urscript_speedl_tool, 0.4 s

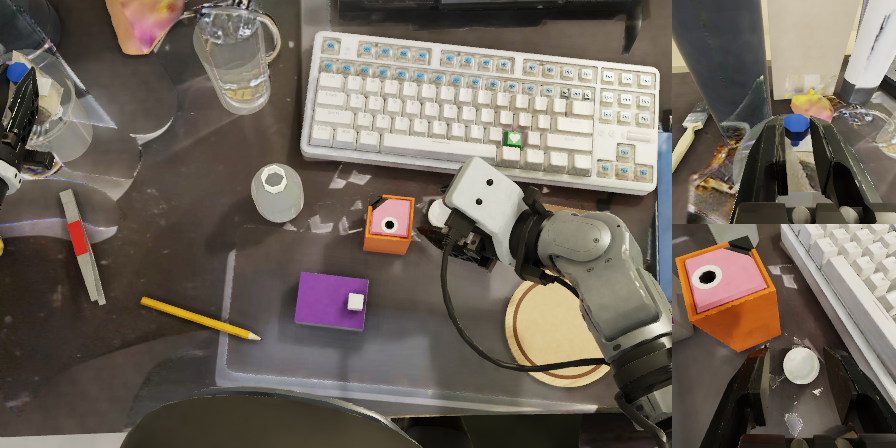R 102 708 178, -65 66 37, 50 1 87, 41. L -283 601 275, 13 20 97, 99 -1 -13, 19. Camera 729, 0 97 23, 100 0 0

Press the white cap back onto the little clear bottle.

speedl(in_tool([0.001, -0.002, 0.001, 0.00, 0.00, 0.00]), a=5) # right
rq_move(121) # right
speedl(in_tool([0.000, 0.003, -0.001, -0.01, 0.00, 0.00]), a=5) # left
rq_move(255) # left
